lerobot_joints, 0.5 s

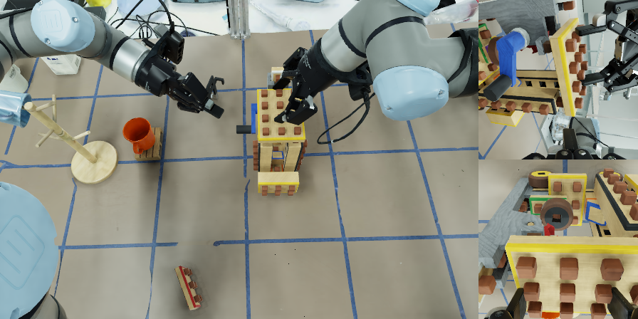R joints 92 -81 98 -113 -59 -266, 553 -81 256, 4 51 -86, -100 3 -3, 77. L joints -87 -119 -77 -128 36 61, 533 47 269, -43 -83 -34, -17 -30 94, 0. Camera 177 -20 802, 42 4 -91, -2 -100 -5
{"right_j1.pos": 92.2, "right_j2.pos": -80.7, "right_j3.pos": 98.0, "right_j4.pos": -112.7, "right_j5.pos": -59.4, "right_j6.pos": -265.9, "right_grip.pos": 88, "left_j1.pos": -87.4, "left_j2.pos": -119.4, "left_j3.pos": -76.6, "left_j4.pos": -128.4, "left_j5.pos": 35.7, "left_j6.pos": 60.7, "left_grip.pos": 0}

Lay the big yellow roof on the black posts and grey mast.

{"right_j1.pos": 92.1, "right_j2.pos": -80.5, "right_j3.pos": 98.8, "right_j4.pos": -113.7, "right_j5.pos": -59.3, "right_j6.pos": -265.9, "right_grip.pos": 42, "left_j1.pos": -87.4, "left_j2.pos": -119.4, "left_j3.pos": -76.6, "left_j4.pos": -128.4, "left_j5.pos": 35.7, "left_j6.pos": 60.7, "left_grip.pos": 0}
